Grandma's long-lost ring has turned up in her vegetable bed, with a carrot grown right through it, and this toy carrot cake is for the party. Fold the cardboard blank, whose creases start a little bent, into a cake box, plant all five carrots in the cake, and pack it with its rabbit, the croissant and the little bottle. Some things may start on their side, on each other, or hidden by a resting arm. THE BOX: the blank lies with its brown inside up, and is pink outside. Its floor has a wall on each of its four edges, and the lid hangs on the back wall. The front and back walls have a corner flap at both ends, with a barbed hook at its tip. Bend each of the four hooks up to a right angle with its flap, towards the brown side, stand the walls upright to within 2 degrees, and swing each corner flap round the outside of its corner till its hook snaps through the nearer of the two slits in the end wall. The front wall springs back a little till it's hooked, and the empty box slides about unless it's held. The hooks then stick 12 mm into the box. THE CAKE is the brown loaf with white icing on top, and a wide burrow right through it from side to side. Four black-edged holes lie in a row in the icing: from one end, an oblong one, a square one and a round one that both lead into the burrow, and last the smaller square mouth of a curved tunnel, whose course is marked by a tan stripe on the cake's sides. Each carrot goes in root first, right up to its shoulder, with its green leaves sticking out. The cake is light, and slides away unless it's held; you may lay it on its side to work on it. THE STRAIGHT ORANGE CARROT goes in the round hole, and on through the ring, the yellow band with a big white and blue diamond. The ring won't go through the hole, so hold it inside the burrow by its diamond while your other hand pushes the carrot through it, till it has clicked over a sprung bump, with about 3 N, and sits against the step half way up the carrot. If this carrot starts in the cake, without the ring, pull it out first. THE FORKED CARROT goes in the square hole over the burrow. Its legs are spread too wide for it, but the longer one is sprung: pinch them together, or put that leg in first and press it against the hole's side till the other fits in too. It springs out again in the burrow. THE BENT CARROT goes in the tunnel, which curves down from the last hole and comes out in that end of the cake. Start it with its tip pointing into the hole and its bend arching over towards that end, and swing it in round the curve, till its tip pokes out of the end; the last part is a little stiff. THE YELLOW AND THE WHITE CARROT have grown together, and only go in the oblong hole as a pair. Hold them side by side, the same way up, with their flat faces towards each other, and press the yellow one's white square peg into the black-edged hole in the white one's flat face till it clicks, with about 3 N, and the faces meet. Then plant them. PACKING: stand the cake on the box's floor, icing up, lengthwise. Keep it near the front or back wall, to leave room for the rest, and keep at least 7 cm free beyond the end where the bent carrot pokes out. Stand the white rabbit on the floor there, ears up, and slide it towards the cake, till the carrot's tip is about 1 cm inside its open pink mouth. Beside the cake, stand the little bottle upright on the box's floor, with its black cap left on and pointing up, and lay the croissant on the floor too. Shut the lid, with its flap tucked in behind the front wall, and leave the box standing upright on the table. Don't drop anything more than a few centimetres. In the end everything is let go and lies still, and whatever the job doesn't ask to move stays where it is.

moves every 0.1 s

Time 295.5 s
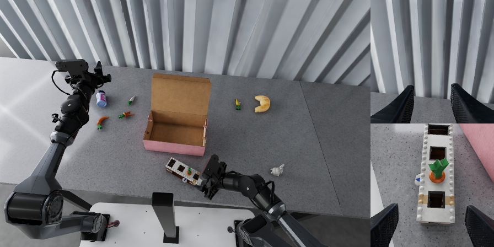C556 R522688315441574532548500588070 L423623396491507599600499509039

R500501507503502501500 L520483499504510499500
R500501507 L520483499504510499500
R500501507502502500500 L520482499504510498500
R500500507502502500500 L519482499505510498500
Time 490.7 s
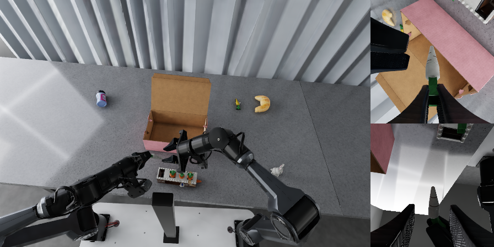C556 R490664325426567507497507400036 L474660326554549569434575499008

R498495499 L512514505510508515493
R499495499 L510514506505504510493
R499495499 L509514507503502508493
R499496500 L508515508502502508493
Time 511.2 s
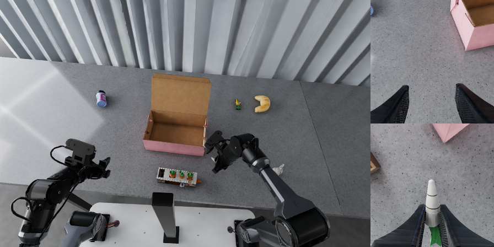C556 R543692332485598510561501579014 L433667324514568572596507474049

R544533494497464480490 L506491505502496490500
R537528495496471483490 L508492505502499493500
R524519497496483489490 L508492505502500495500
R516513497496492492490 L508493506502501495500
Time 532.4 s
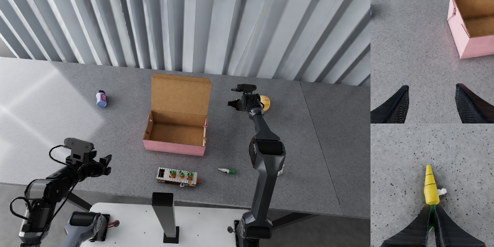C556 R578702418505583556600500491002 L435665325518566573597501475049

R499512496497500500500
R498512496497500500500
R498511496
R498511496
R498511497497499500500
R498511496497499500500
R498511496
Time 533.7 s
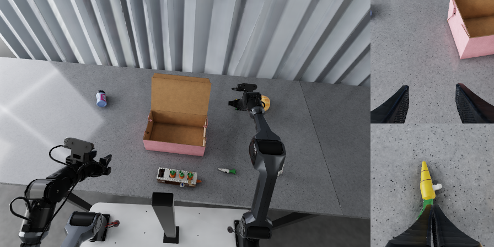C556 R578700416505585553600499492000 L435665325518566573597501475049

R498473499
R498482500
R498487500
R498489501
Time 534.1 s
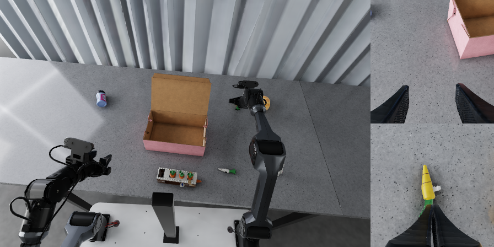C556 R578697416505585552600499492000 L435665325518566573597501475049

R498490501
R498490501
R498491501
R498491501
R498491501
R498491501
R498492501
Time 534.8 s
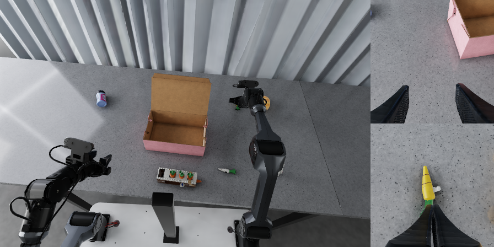C556 R578696416505585553600500492000 L435665325518566573597501475049

R499494501
R499497500
hold
hold
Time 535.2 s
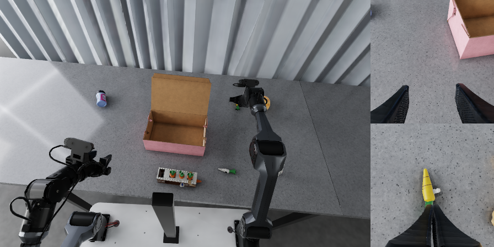C556 R578694417505584554600500492000 L435665325518566573597501475049

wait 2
R500500500500501500536
R500500500500501500536
R500500500500501500522
hold
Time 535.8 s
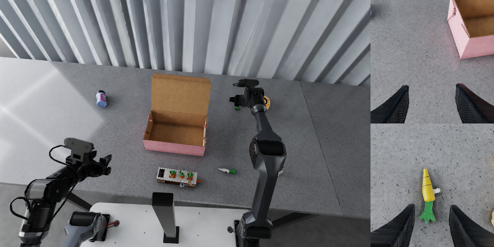C556 R578694417505584554600500492036 L435665325518566573597501475049

hold
hold
hold
R501502499
R500504499
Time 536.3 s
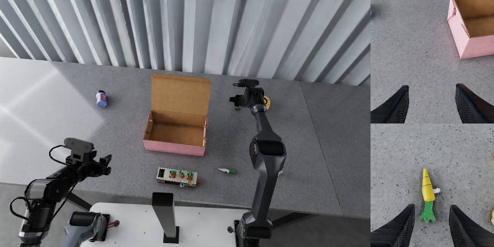C556 R578694416505584554600500491036 L435665325518566573597501475049

R499512498499501500500
R498520498500502500500
R497526498500503500500
R496529498500503500500
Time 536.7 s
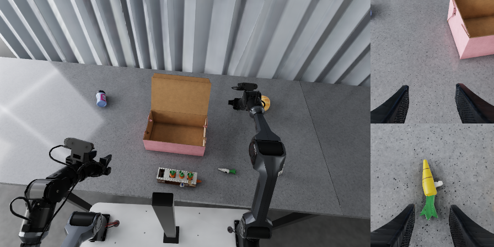C556 R578700415506585552599500488036 L435665325518566573597501475049

R497524499
R498520499500502500500
R500514500
R500510500
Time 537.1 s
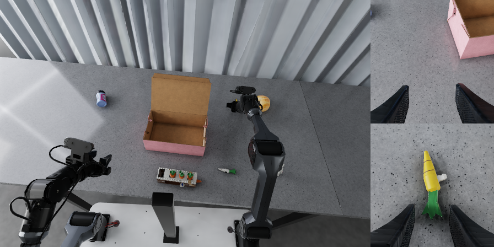C556 R577704414507585553599501486036 L435665325518566573597501475049

R500508500
R500508500
R500508500
R500508500
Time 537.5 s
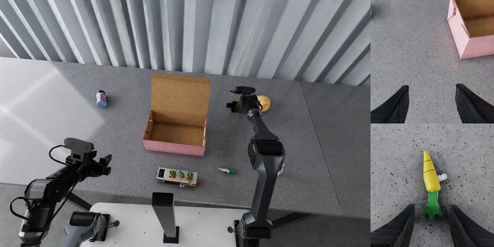C556 R577704415507585553599500486036 L435665325518566573597501475049

R500507500
R500506500
R501505500
R501505500
R501505500
R501505500
R500505500
R500504500
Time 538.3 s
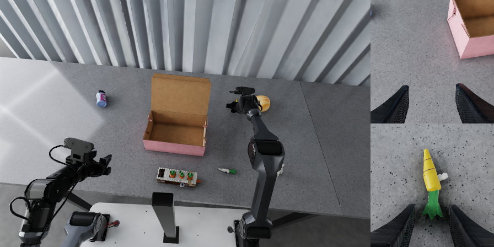C556 R577705415507585553599500486036 L435665325518566573597501475049

R501503500
R501503500
R500503500
R500503500
R501503499
R501503499
R500503499
R501503499
R501503499
R501503499
R500503499
R500503499
R500502499
R501503499
R501503499
R501503499500500499494
R500502499500500499494
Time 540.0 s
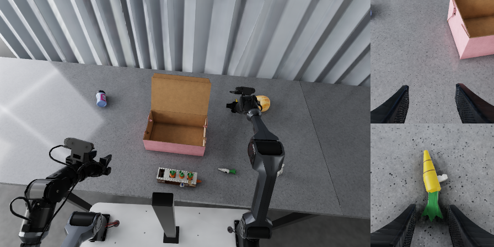C556 R577705415508584553599500486032 L435665325518566573597501475049

R500502499499500500488
R499503498499500500488
R499502498499500500488
R499503498499500501488
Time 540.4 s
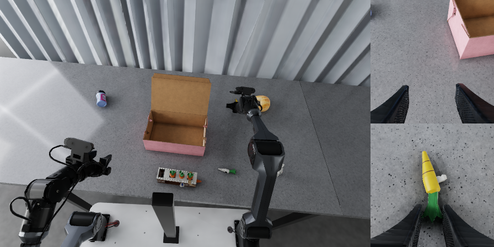C556 R577705415508584554599499486021 L435665325518566573597501475049

R499502498499500500489
R499503498499500500494
R499502498499500501494
R499503498499500500494
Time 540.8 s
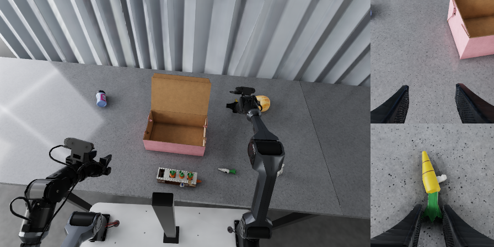C556 R577705415508584554599499486021 L435665325518566573597501475049

R500502498499500500504
R499502498
R499503498
R499495498
R499488498
R500476497
R499463498
R499466499
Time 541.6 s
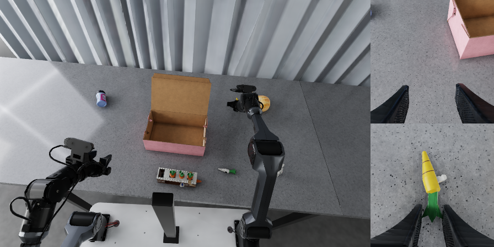C556 R578701415509585552599499486021 L435665325518566573597501475049

R498473499
R498483499
R498489499
R498490499
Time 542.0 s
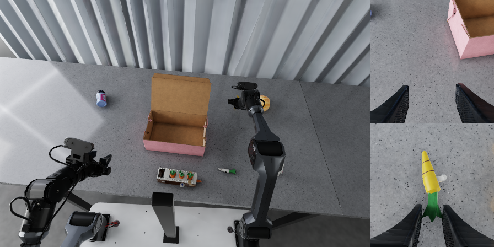C556 R578698414509585552599499486021 L435665325518566573597501475049

R498490500
R498490500
R498490500
R498490500
R498490500
R498490500
R498491500
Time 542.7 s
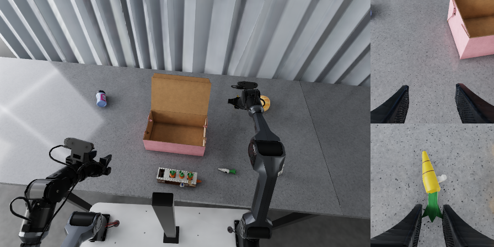C556 R577696415508585552599499486021 L435665325518566573597501475049

R499493500
R499496500
hold
hold
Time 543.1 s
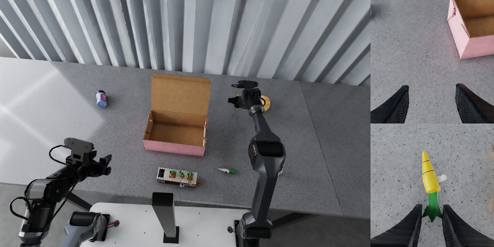C556 R577695415508585553599499486021 L435665325518566573597501475049

hold
R500488498
R501476497
R504467478497494499500
R507464459494488498500
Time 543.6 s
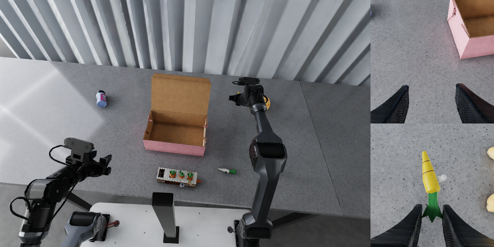C556 R576684409505585552600498493021 L435665325518566573597501475049

R507470441492482497500
R510479431491480498500
R508489426491479498500
R503495424492479499500
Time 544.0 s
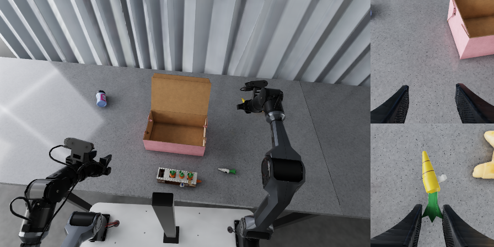C556 R578674389498588547599495514021 L435665325518566573597501475049

R497503424493479500500
R493509424493479501500
R488516425494478502500
R485522425494478503500
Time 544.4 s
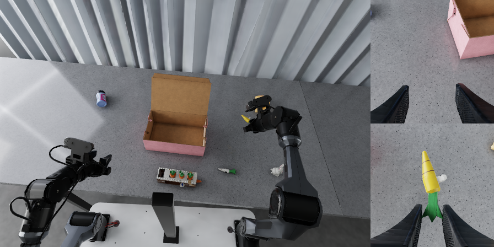C556 R575671363488589545592493538021 L435665325518566573597501475049

R488523452494485504500
R492521478493493504500
R495520495493499505500
R496521499492501505500
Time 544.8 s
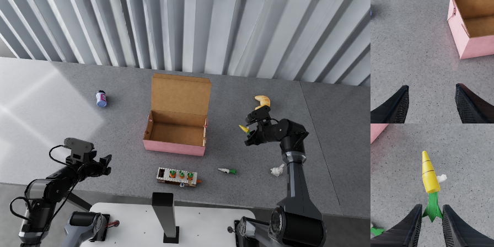C556 R573671354484588544588492547021 L435665325518566573597501475049

R497521499492501505500
R497520500492501505500
R497520500492501505500
R496520500492501505500
R496520500492501505500
R496520500492501505500
R496520500492501505500
R496520500492501505500
R497519500493501504500
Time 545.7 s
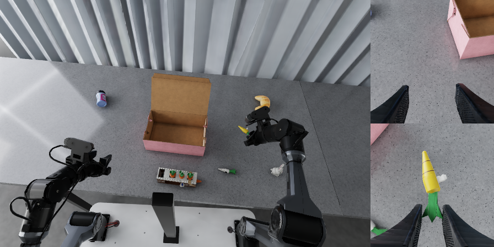C556 R573673354482589542588495547021 L435665325518566573597501475049

R498515500495501503500
R499508500497500502500
R500504501
R500503501
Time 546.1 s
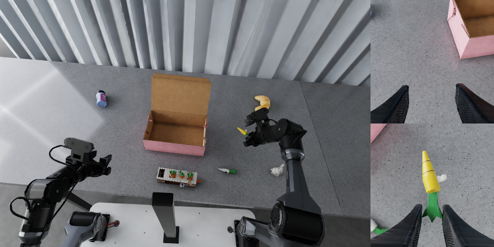C556 R573675354481590540588498547021 L435665325518566573597501475049

R500503500
R499503500
R499503500
R499503500
R499503500
R499503500
R499502500
hold
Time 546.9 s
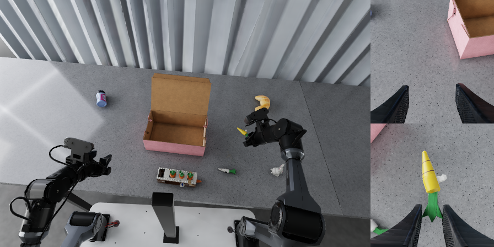C556 R573676354481590539588499547021 L435665325518566573597501475049

hold
R493507476501493500500
R486514452502486501500
R479520436504481501500
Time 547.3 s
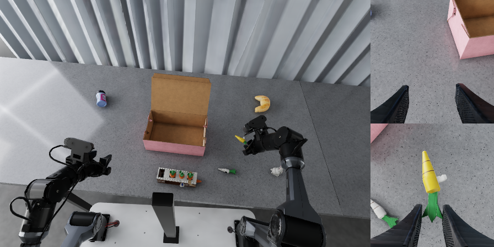C556 R570679344476590537584500554021 L435665325518566573597501475049

R475523434507479502500
R473527440507480502500
R472530446507481503500
R476528460506485503500
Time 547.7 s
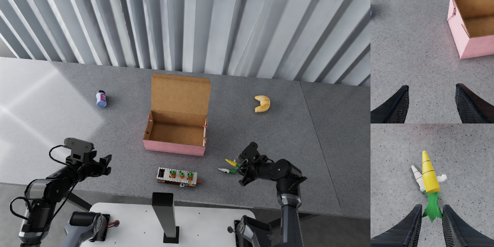C556 R561688324467586538570495572021 L435665325518566573597501475049

R481525470505488503500
R487530484500491504500
R492537492496493505500
R495528497495496505500
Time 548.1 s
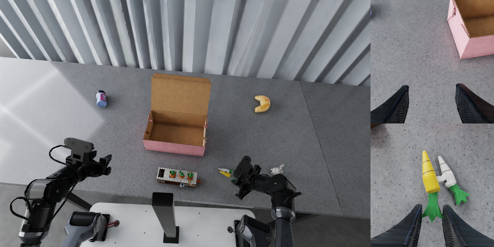C556 R557697318462585537562493578021 L435665325518566573597501475049

R496516499495498504500
R496507499496500504500
R495505498496500504500
R495505497496500504500
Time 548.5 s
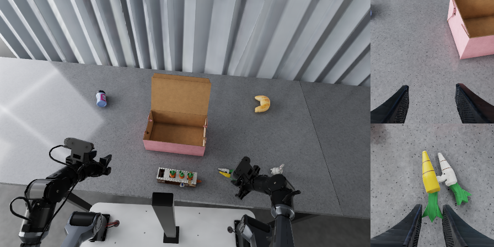C556 R558698318462584537561493579021 L435665325518566573597501475049

R494505497496500504500
R494505496495500504500
R494505496495500504500
R494505496495500504500
R494505496495500504500
R494505496495500504500
R494505496495500504500
R494505496495500504500
R494505496495500504500
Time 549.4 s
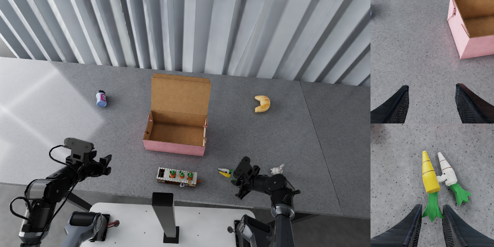C556 R558699318461585537561494579021 L435665325518566573597501475049

R495504497496500503500
R496502497498499502500
R498501498
R498501499
